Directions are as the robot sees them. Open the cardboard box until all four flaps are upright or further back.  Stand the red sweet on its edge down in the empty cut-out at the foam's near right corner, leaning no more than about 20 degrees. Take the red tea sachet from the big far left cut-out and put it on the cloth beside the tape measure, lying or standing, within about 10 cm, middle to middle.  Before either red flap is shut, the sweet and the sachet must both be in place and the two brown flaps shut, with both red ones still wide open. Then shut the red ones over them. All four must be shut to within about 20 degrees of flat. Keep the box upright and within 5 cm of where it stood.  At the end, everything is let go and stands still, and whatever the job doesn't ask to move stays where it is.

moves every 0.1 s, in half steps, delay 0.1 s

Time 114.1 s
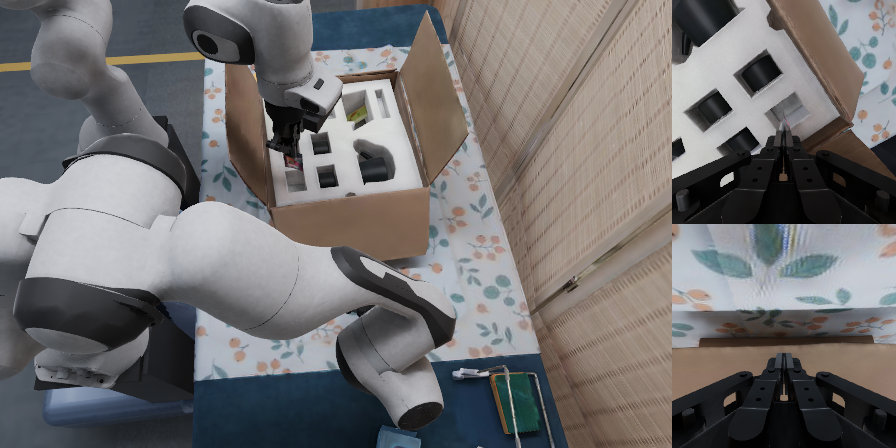C563 R516722333484555582402496483001e445600298 L479678379497600497456496410002e375573420

R529534507499506494499 L504518484503510494499
R530530505499506494499 L504518484503510494499
R530528505499504494499 L504518484503510494499
R528528504499504494499 L503518482501508496499
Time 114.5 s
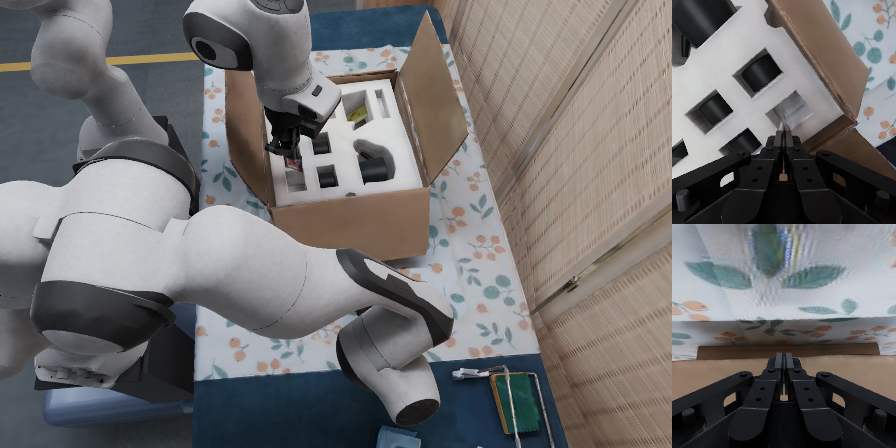C563 R516726334484555582401496483001e447602298 L479680379498600500453499412002e376573420

R528530504499504494499 L503518482501508496499
R528526502499506494499 L502516484501506496499
R528520500499506494499 L504512484499506496499
R529516498499506494499 L504512484499504496499
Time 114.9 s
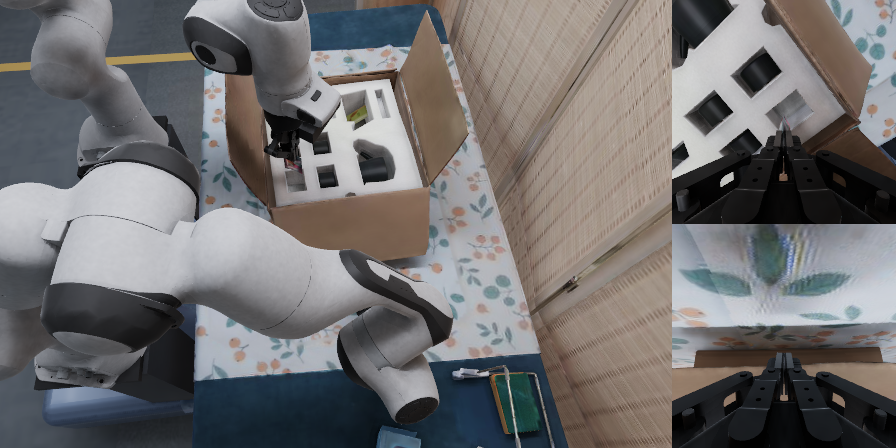C563 R516728335484554582402496483001e448603298 L478680379497600501451500413002e376573420

R529512498497506493499 L504510484499504496499
R529510498497504493499 L505510483499504496499
R529510498497504493499 L505510483497504495499
R527510498499504494499 L505510483497504495499
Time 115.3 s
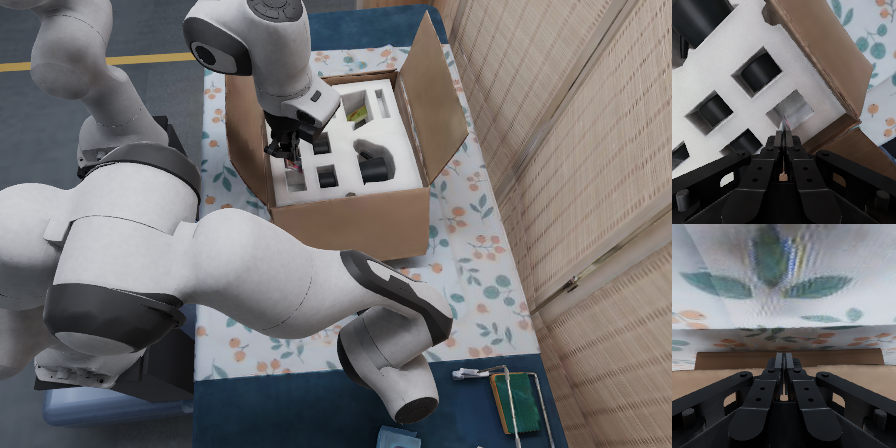C563 R516728335484555582402497483001e448604298 L478680379498600501451500413002e376573420

R527510498499504494499 L505510483497504495499
R525512496499506494499 L505510483497504495499
R525512496499506494499 L504510484497504495499
R525512496499506494499 L504510484497504495499
R525512496499506494499 L502510486
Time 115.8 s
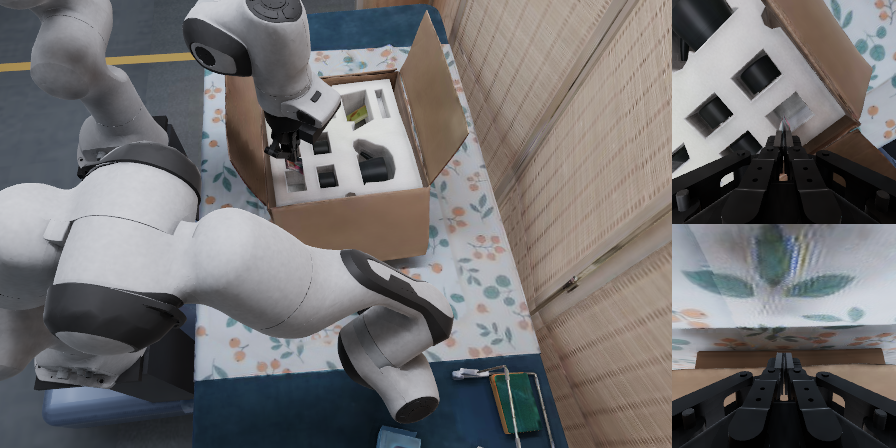C563 R516728335484555582401497483001e449604298 L479681379499600501451500413002e376573420

R525512496499504494499 L502508488
R521510497499504496499 L502506488
R514506498 L500506490
R512504500 L499504494
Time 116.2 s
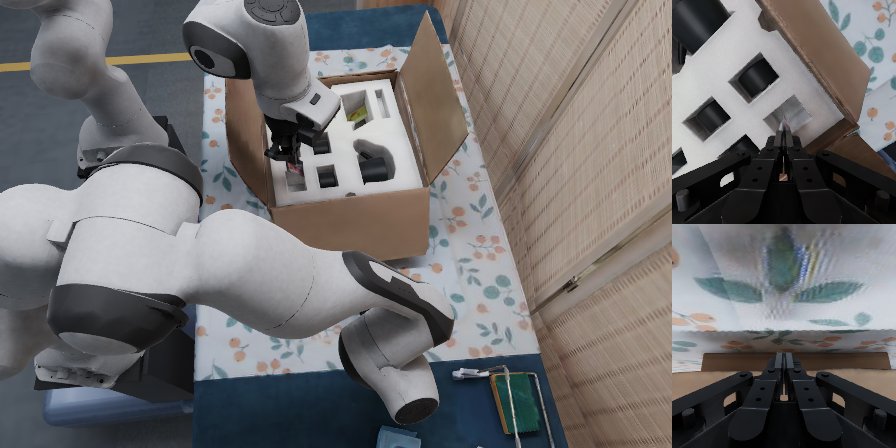C563 R518729335486555582401498485001e449604298 L479681378499600500450500413002e377573420

R510502500 L501502496
R510502500
R510502500
R510502500
R508502501
R506502501
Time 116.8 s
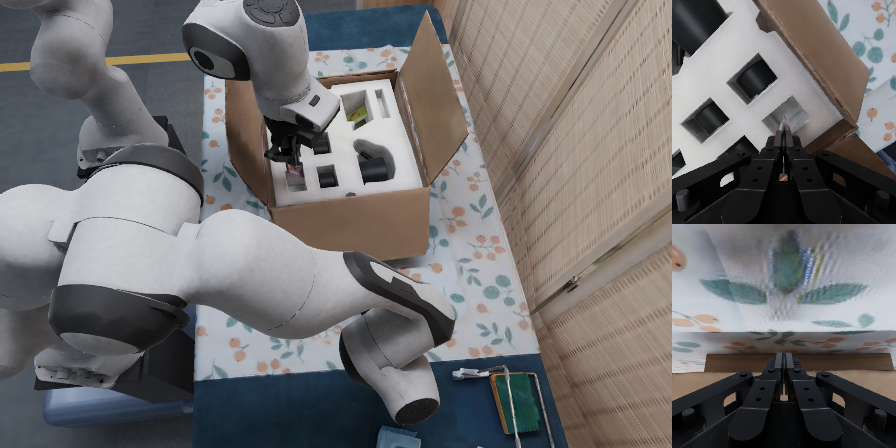C563 R519729334487555582401499485001e449604298 L479682377500600500450500414002e377573420

hold
hold
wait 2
L498512498
L499526496
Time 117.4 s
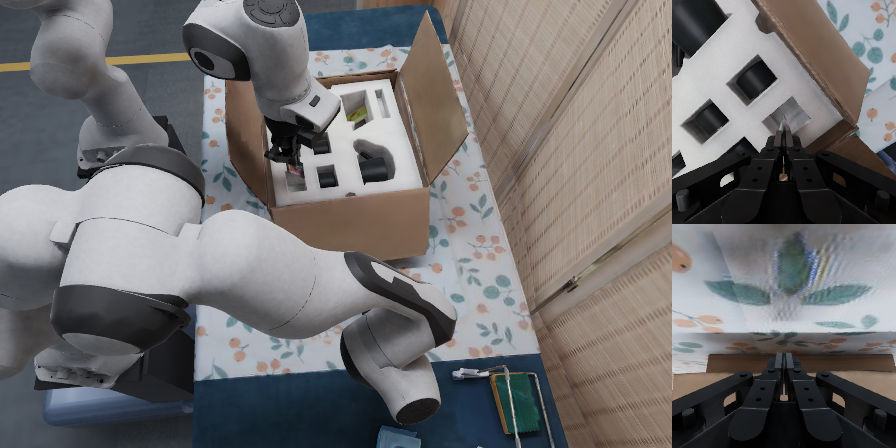C563 R520729335487555582401499485001e449605298 L479682377500600500449500414002e377574420

L499538496500502500499
L499544496
L498554498
L500556500
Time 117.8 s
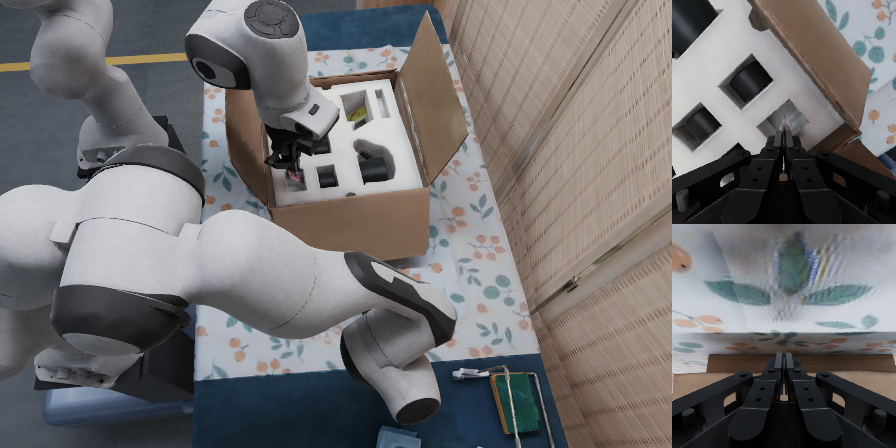C563 R520729335487555582401499485001e449605298 L479688376500600499449499414002e380574419

L502546502
L503542505
L505536505
L505532505
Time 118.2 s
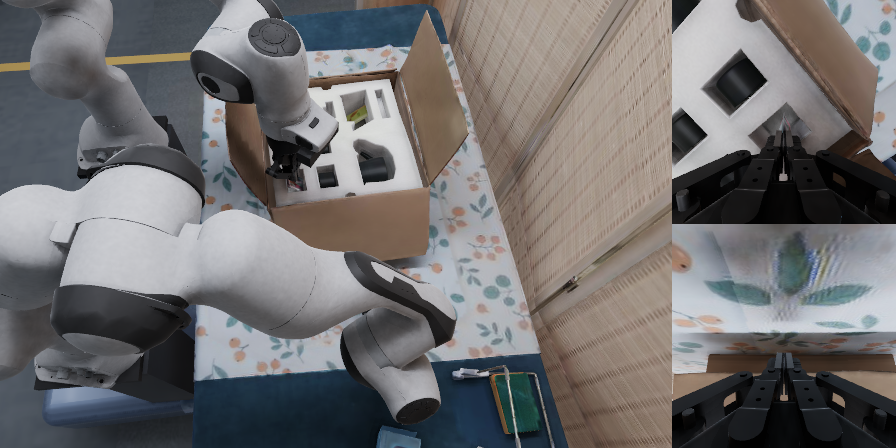C563 R520729335487555582401499485001e449605298 L478694376499600499448498415002e384574419

L505528505
L505524505
L505516505
L505512505
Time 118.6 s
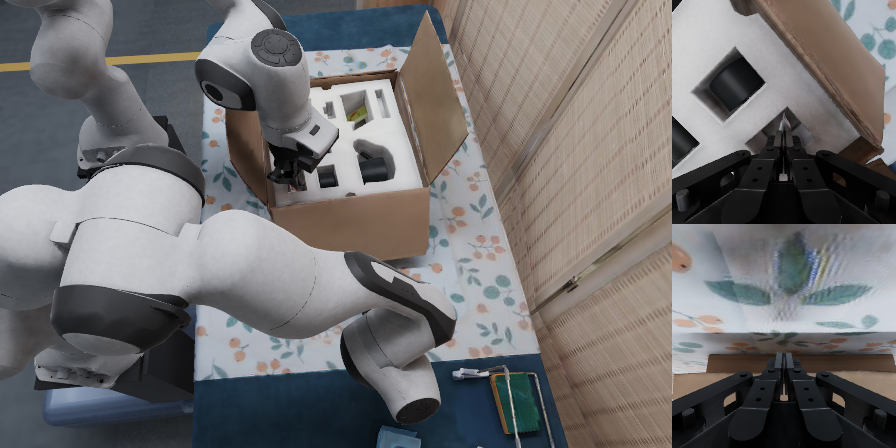C563 R520729335487555582401499485001e449605298 L478698376499600499447498415002e387574419

L503512505
L503514505
L503516505
L503512505
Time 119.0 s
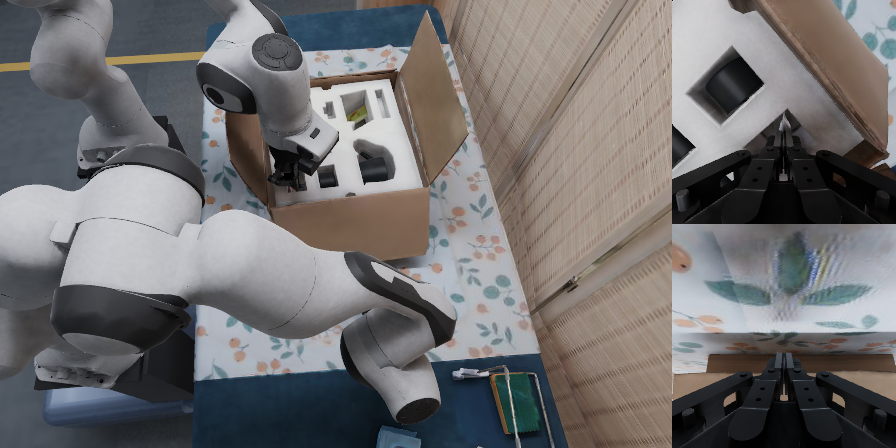C563 R520729335487555582401499485001e449605298 L478701376499600499447498415002e388575419

L505508505
L505504505
L505504505
L505504505
L505504505
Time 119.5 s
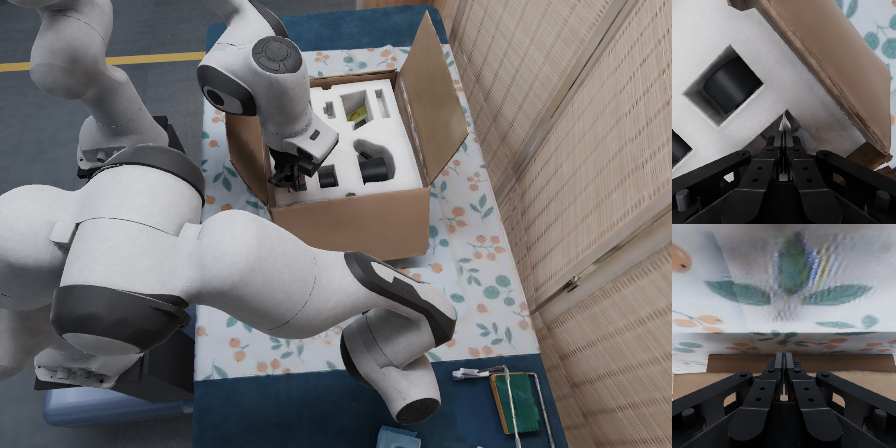C563 R520729335487555582401499485001e449605298 L478701376500600499447499415002e389575419

L503504505
L503504505
L503504505
L503504505
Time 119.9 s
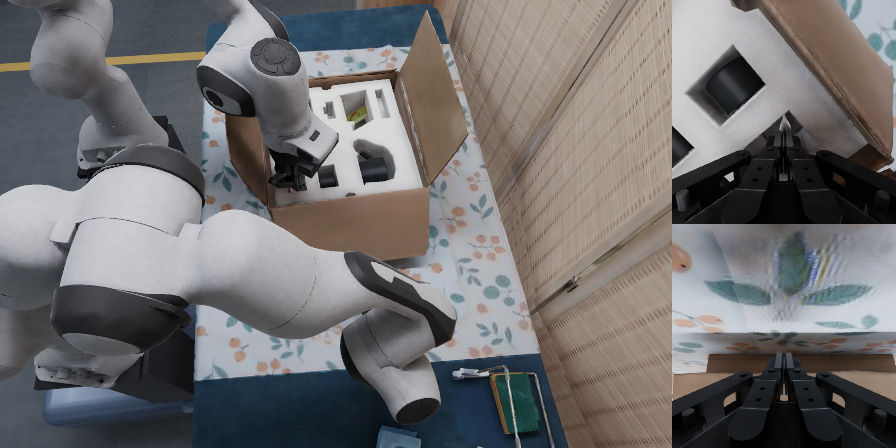C563 R520729335487555582401499485001e449605298 L479701376500600500448500414002e389575419

L503504505
L502504502
L502504502500500502514
L502504502500500502512
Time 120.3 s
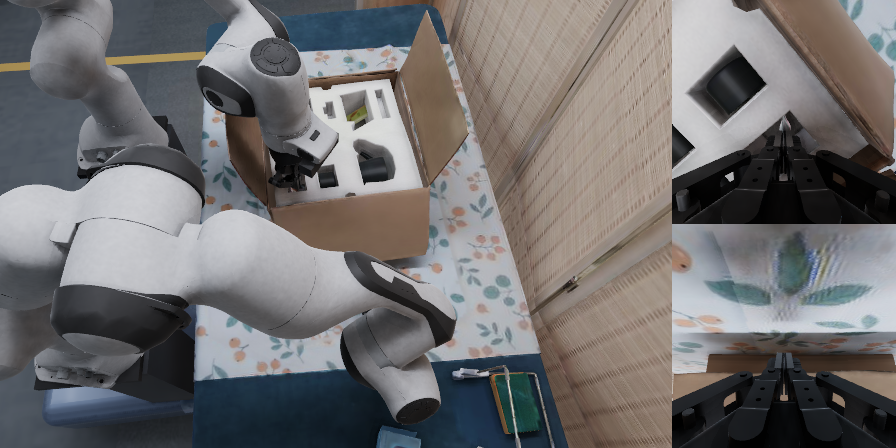C563 R520729335487555582401499485001e449605298 L479701376500600500449500414004e389575419

L502504502500500502509
hold
L501496496
L501492496
